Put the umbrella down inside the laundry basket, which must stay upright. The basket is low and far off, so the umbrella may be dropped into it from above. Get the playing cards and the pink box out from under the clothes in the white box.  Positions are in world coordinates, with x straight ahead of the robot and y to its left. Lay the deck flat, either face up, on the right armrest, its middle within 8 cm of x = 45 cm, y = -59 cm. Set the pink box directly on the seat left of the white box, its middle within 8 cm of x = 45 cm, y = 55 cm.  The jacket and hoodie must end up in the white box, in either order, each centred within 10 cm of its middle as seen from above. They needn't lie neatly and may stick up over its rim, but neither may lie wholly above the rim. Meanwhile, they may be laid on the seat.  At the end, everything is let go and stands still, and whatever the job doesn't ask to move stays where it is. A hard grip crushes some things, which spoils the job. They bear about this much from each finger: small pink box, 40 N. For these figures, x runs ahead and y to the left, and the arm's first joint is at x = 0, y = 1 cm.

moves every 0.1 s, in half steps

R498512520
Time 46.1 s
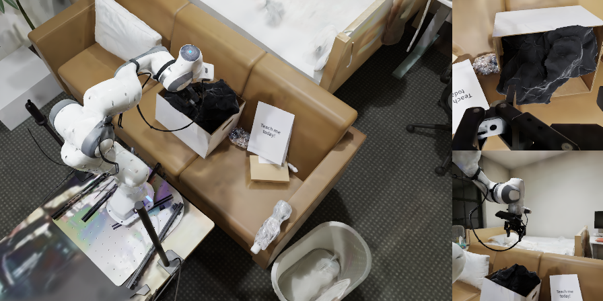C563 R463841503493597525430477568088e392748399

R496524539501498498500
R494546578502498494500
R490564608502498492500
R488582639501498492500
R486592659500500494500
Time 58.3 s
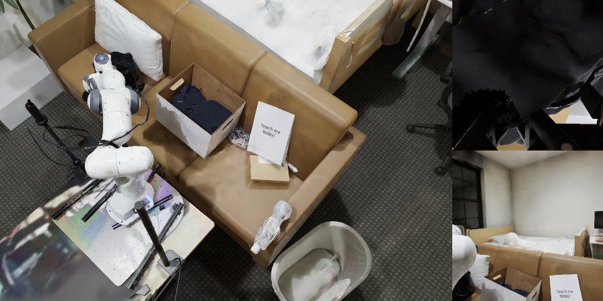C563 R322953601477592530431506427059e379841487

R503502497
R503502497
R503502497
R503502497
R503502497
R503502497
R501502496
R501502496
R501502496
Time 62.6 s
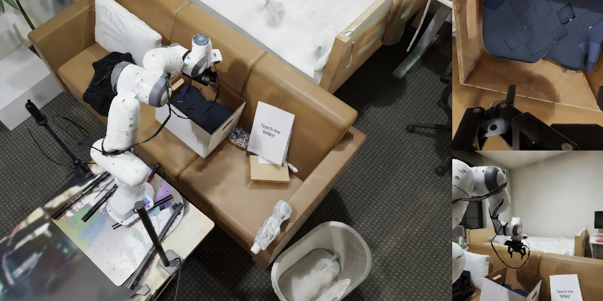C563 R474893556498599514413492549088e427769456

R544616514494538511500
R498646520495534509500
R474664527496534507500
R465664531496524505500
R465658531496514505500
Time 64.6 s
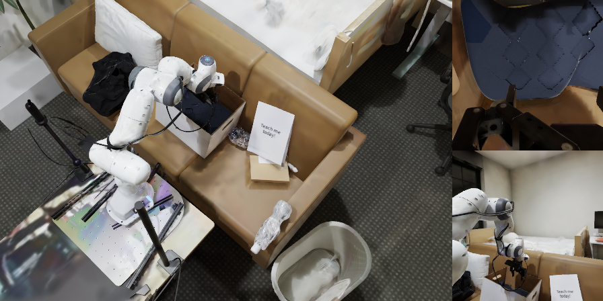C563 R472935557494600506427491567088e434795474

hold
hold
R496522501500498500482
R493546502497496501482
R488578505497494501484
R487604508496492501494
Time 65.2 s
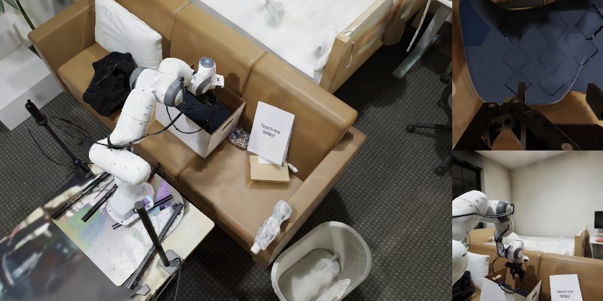C563 R471941556493600505425491566069e434799476

R486618512496490501500
R487624515496490501500
R491622516497490501500
R495616515497490501500
R497596516498492499500
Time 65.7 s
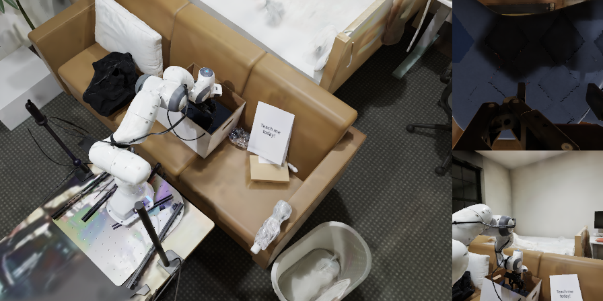C563 R468963556491600501422492562069e435816480

R499578516498494499500
R499560515
R498550512
R498544508
R498542506498496499500
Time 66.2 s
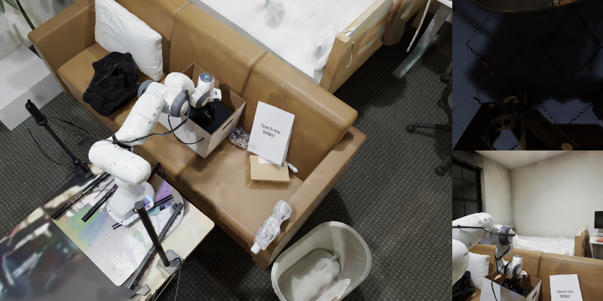C563 R466974558490600501421492561069e435827482

R499530504
R502520501
R504510501498498499460
R504502499498498499460
R504500499498498499460
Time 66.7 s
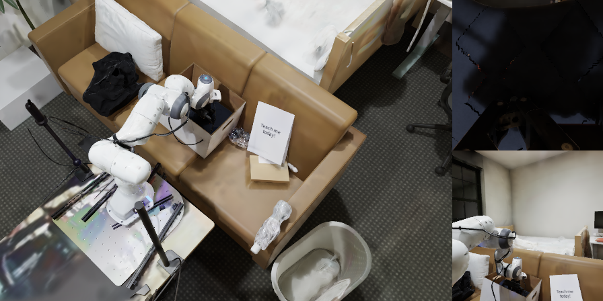C563 R466977559491600501420492560052e435831482

R503500497497498501460
R501500496497500501460
R499500496497502501462
R502500494497502501472
R502502494497502501480
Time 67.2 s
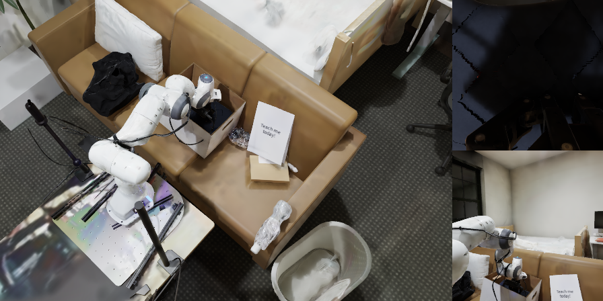C563 R466977559491600501420492559017e435831482

R500502494498502499483
R499502496498502499483
R497504495498500499483
R497504497
R497502497
R497502497
R497502497
R497502497
R497502497
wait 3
R503478499
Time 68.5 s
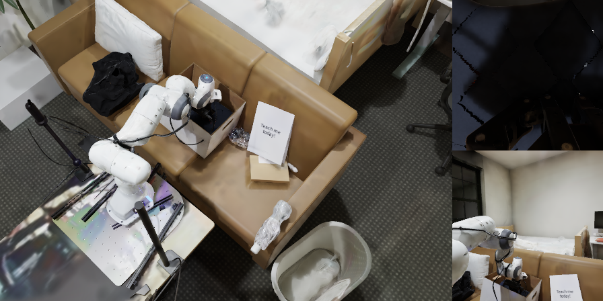C563 R467977558491600500420492560017e435830481

R506456500
R515412501
R522370503
R530322504
R536288505
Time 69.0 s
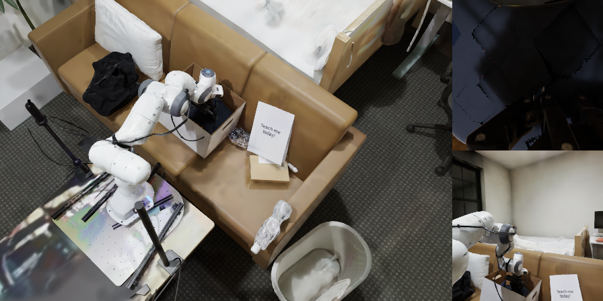C563 R470965559491600499420494560016e436822481

R535270501
R533266496
R530268491
R528272490
R528276490
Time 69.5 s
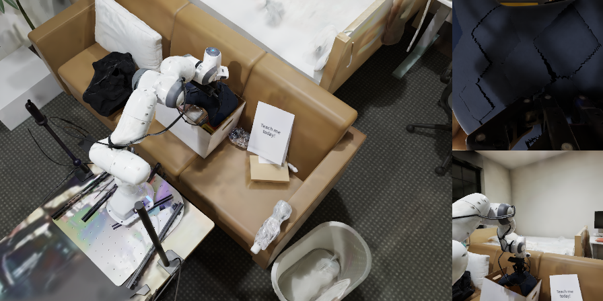C563 R477929561491600498421494561016e435799475

R528278492
R530282493506500500490
R529284495507502498490
R533300483507504498490
R535316476505506497490
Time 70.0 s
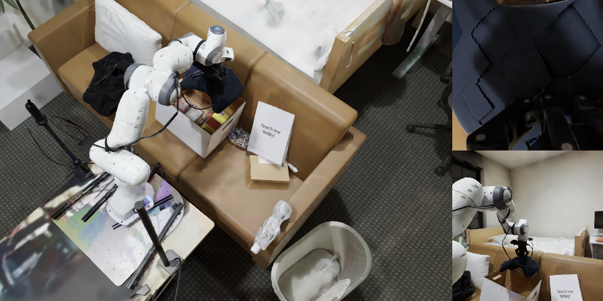C563 R483895560491600498422494563016e432782466

R548350438505508497490
R558378405506510496490
R566416368508512496490
R567442341507510498490
R565462328508506496490
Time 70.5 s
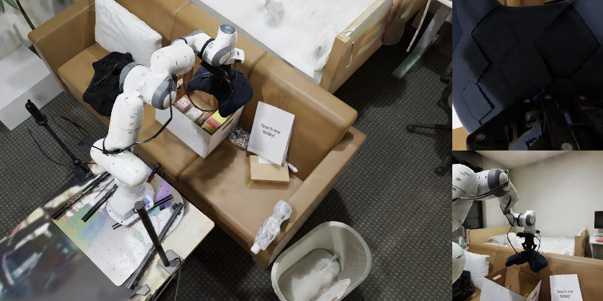C563 R496881540491600496428497570016e432771455

R562472329510504495490
R559476332513504494490
R555478337513504494490
R555476339513504494490
R556476340513504494490
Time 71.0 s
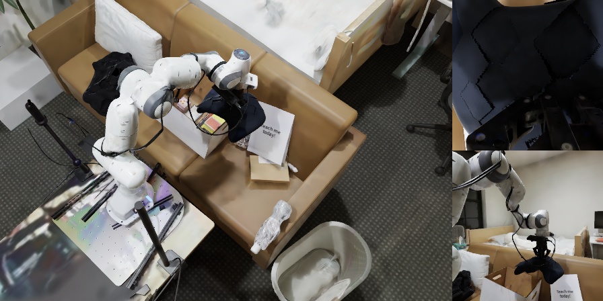C563 R510883506492599494433499575016e432763443

R558476342515504492490
R561476345515502492490
R556488348516504490490
R551498348514504490490
R534524357514506490490
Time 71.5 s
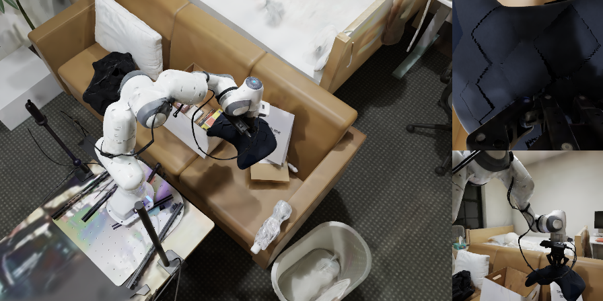C563 R522887472492600494438500579016e434759434

R521548366514506490490
R495576387514508490490
R479600403512508489490
R461622426512506489490
R451634444510506489490
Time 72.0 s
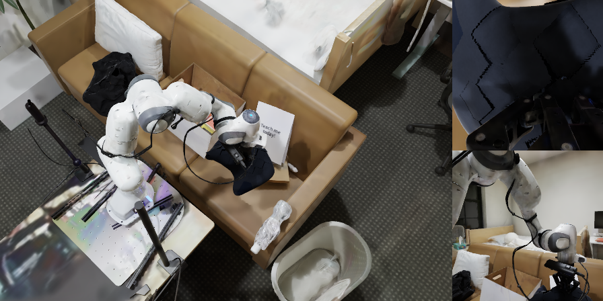C563 R518907449493600497444499583016e439761431

R445640455508506488490
R445642461508506488490
R450644465508506488490
R455644464506506487490
R469650471506504487490
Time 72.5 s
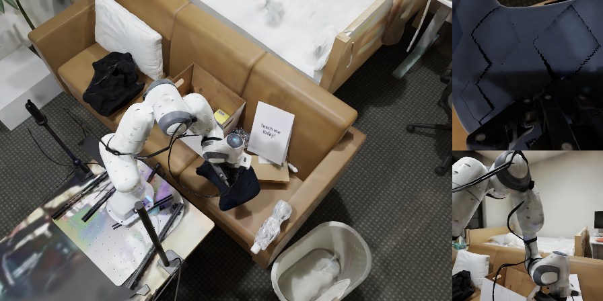C563 R503937440494600498449499586016e453774434

R480658477506504487490
R499652491506502487490
R516646501506500489490
R531616508504500489490
R539592510504498487490
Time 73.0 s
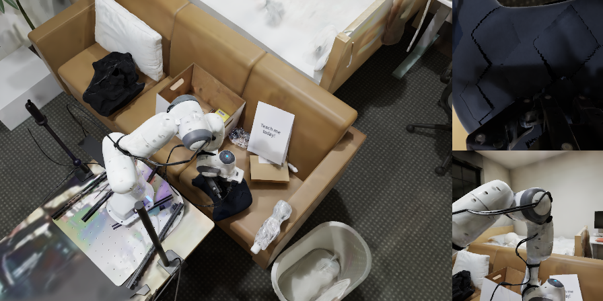C563 R496964437493600498451498587016e469795433

R540566513504498487490
R539550510506498487490
R537538508506498489490
R538532506506498489490
R536516505504498489490
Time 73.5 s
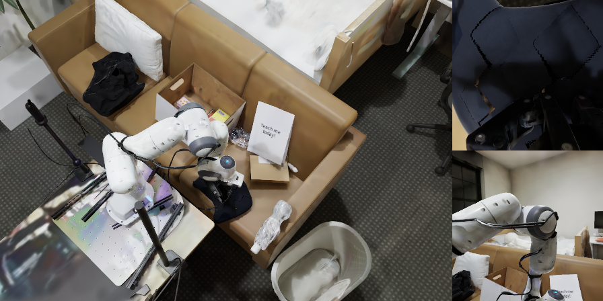C563 R497978438494600498451498587016e473808434

R533504509504498489490
R532498511504498487540
R534496511504496487540
R532494511504496487540
R533492509504498489535
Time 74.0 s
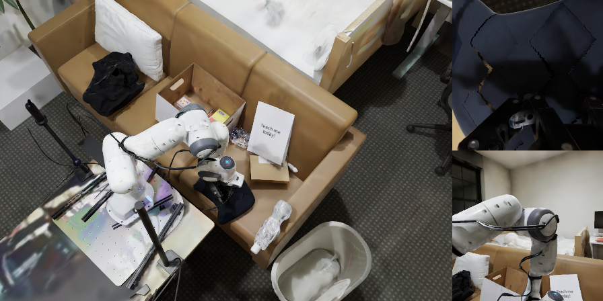C563 R498979438496600499450499587039e474810433

R525492506505498491525
R515492505504500495516
R508494502501500498507
hold
hold
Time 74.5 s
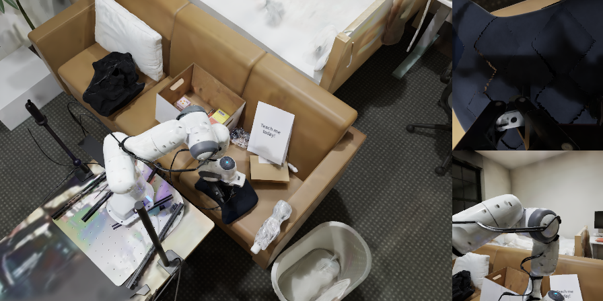C563 R501978439499600501450499586060e475810432

hold
hold
hold
hold
hold
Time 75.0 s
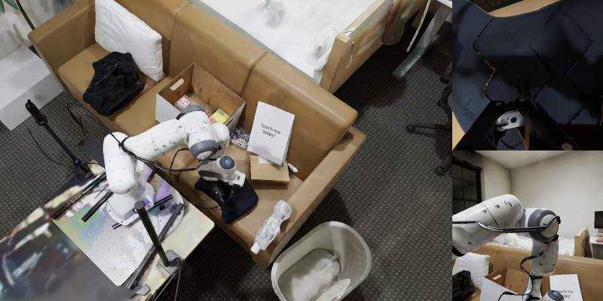C563 R501978439499600500450499587060e474810432

R499498496
R500498494
R500498494
R499498496
R499498497
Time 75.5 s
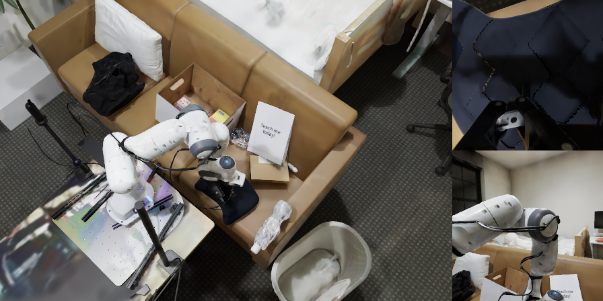C563 R501978439499600500450500586060e474810433

hold
hold
hold
hold
hold
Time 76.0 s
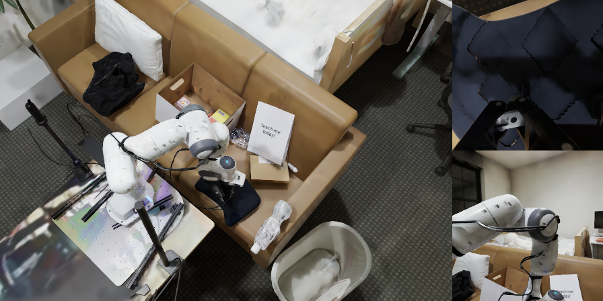C563 R501978439499600500450500586060e474810433

hold
hold
R498478499
R498456499
R503414499
R506378502
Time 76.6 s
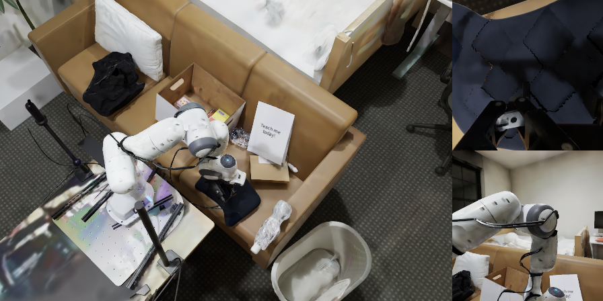C563 R502973439499600500449500586060e472804433

R513340504501498498528
R518316504501496498528
R523306506499492497526
R530304505497490497517
R535310507497486495507
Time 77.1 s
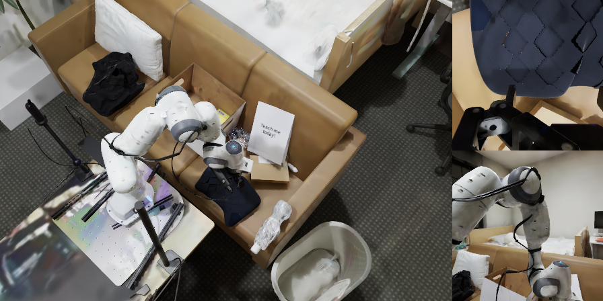C563 R511941441501600500446501584088e458779433

R541316509497484495500
R549324499496484494500
R557330487496482494500
R568344459494482492500
R580358436494480492500
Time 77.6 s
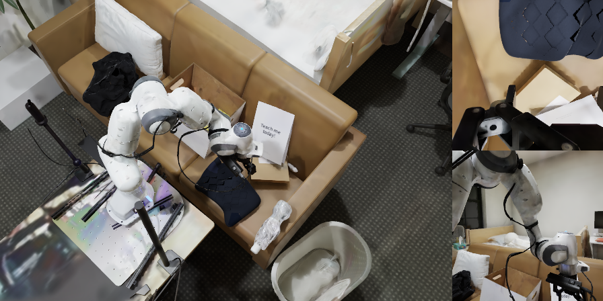C563 R522909441506600499438504578088e440762429

R587388406494478492500
R591416389494476492500
R589448369494476492500
R589470356492476493500
R586490351492476493500
